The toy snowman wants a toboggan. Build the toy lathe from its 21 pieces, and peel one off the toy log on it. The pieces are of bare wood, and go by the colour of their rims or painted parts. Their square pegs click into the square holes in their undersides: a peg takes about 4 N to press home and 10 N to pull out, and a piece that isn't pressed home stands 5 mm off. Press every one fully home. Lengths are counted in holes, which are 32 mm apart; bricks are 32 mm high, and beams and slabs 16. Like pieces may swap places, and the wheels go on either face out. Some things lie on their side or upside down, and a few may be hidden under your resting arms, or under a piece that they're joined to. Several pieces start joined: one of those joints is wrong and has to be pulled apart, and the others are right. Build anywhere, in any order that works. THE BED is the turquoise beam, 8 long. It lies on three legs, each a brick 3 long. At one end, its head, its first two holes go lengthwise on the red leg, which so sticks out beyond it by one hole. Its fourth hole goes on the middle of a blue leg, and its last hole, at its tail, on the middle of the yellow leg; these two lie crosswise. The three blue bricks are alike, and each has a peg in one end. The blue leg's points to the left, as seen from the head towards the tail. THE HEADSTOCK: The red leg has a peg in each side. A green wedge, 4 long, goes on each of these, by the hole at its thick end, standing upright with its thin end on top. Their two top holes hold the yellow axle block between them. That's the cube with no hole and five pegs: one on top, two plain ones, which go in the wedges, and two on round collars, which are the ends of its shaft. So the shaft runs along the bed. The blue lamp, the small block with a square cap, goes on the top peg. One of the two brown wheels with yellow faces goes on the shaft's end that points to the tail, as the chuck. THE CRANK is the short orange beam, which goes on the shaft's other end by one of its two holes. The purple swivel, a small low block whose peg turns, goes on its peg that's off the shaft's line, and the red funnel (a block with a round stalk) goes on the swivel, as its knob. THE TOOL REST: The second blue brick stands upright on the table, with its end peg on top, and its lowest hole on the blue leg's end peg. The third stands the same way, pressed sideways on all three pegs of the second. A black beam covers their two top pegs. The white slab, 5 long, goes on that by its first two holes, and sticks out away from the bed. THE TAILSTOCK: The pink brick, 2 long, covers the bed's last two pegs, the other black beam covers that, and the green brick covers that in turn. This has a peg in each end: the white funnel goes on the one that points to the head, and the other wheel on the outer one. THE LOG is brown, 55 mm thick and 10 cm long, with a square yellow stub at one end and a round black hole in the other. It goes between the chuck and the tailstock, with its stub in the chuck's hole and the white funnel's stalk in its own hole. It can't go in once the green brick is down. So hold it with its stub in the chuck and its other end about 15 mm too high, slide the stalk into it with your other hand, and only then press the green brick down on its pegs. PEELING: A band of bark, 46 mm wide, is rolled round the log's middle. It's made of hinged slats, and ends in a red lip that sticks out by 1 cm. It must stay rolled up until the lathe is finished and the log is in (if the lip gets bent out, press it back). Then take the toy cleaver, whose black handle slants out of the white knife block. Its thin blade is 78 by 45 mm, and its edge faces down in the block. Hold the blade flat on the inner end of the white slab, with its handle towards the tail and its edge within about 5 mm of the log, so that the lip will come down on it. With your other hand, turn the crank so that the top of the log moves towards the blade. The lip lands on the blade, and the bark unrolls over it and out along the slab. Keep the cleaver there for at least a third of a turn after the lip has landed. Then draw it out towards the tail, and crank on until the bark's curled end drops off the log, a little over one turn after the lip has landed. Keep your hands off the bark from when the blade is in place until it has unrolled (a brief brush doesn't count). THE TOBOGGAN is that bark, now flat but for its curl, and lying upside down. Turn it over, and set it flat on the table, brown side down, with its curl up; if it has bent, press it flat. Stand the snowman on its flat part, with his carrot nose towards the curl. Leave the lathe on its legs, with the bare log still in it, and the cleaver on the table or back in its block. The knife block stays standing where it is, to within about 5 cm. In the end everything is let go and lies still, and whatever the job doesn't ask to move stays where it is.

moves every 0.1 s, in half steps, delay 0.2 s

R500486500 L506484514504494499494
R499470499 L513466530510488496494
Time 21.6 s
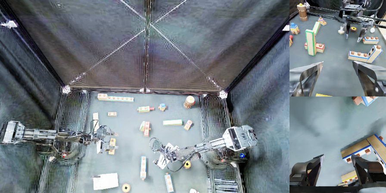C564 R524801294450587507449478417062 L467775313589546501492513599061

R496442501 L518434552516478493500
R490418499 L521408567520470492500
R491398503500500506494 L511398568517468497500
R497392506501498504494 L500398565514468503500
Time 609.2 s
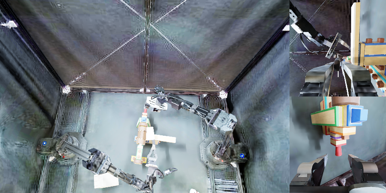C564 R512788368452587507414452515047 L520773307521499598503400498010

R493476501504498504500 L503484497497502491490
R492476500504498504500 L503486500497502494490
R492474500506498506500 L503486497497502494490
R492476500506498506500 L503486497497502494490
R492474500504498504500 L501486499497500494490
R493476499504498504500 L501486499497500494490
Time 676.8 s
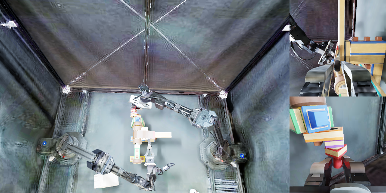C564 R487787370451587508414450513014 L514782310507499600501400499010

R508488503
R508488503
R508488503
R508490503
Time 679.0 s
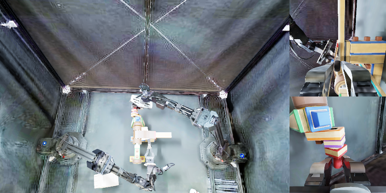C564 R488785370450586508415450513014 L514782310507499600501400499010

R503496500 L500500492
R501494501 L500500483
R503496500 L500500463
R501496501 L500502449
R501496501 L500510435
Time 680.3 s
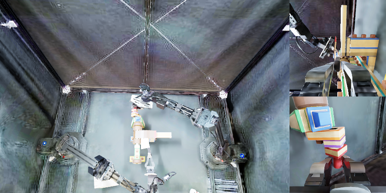C564 R489785370450586508415450513014 L513780296504500600499400500010

L502514473
L502514476
L502516476
L503514475
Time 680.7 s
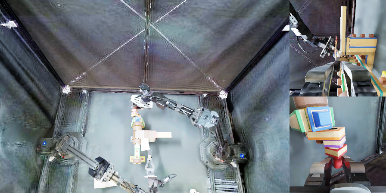C564 R489785370450586508415450513014 L513780294504500600499400500010

L503514480
L503516486
L501516490
L503516492
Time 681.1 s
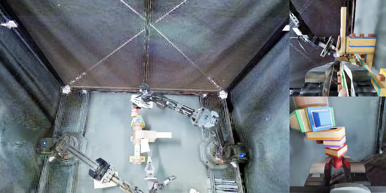C564 R489785370450586508415450513014 L513780291504500600499400500010

L503516492
L501516490
L503516492
L501516490
L503516492
L503516492
L503516492
L503516492
L503516492
L503516492
L501516490
L503516492
L503516492
L503516492
L503516492
L503516492
L503510492
L501510493
L501510493
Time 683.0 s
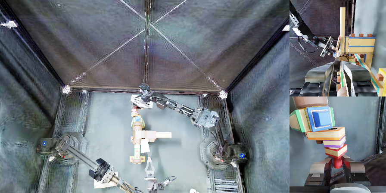C564 R489785370450586508415449513014 L513781291504500600499400500010

L501510493
L501510493
R507496499 L501512493
R516490499 L501512496
R523490497 L501510493
R524492499 L501508496
R527498499 L501508496
R527498496 L503508497
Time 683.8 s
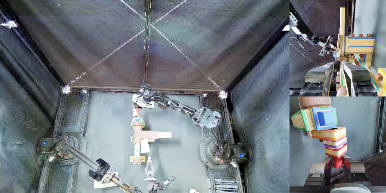C564 R491783370450586508415449513014 L513781291505500600499400500010

R527502496 L501508496
R525506495 L501508496
R525512495 L500508497
R524518496 L500510497
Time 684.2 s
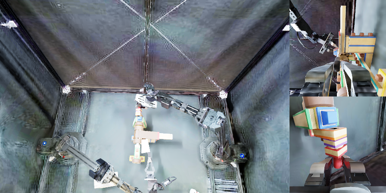C564 R496783370450586509415449514014 L513781291505499600499400499010

R521526493 L500508497
R521530493 L500508497
R518536496 L500508497
R516538496497498494490 L500508497
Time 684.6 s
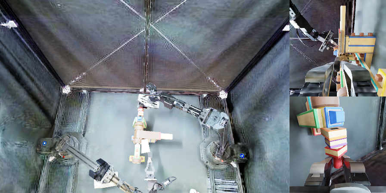C564 R499783370448585509416447514014 L513781291505499600499400499010

R513542493499498493490 L500508497
R511546492499496493490 L500506497
R510550493497496491490 L500506497
R511552492497496491490 L499506499
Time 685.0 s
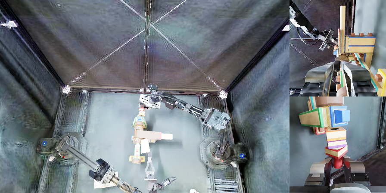C564 R500784371447584510417446514014 L513781291505499600499400499010

R510550490496496490490 L499504499
R510550490496498490490 L499504499
R509548492496498490490 L499504499
R509546492496498490490 L500504500
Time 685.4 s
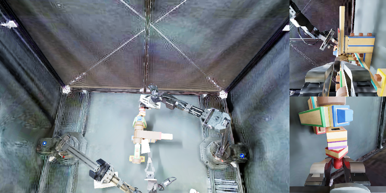C564 R501785371446584511417445513014 L514781290505499600500400499010

R509546492496498490490
R510546490496496490490
R509544492496496490490
R509546492494498489490
R509544492496498490490
R509546492494498489490
R507546490496498490490
R514542492494498491490
R520540494496496490490
R524540493496496490490
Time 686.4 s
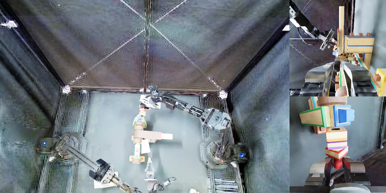C564 R501785371446584511417445513014 L514782290506499600500400499010

R527536493494498491490
R527534493496498493490
R523526494497498494490
R517530494497498494490
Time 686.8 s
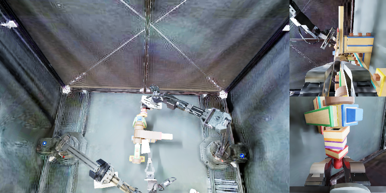C564 R504788370448585510416447513014 L513782290506500600500400500010

R514534494497498494490
R509542494497498494490
R506544494497498494490
R503548494497500494490
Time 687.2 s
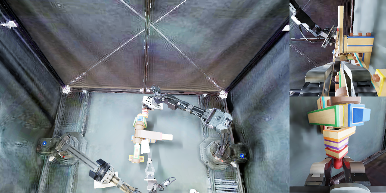C564 R506789370448585510416447513014 L513782290505500600500400500010

R500552494494500494490
R499550493496498493490
R496548493496498493490
R494546494497498494490
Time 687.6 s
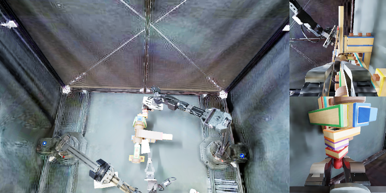C564 R505792371448585510416447513014 L513782290505499600500400499010

R490544493496498496490
R492540494496498496490
R494534494496500496490
R496526496
